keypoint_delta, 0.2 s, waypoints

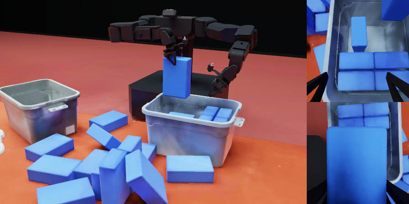R 133 380 1695, 36 91 -19, -46 0 -89, 67. L 305 488 1488, -53 81 24, 40 -1 92, 98. Camera 879, 0 34 94, 100 0 0

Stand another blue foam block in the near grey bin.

R529507494482499472525499541 L519495496501501502502501491
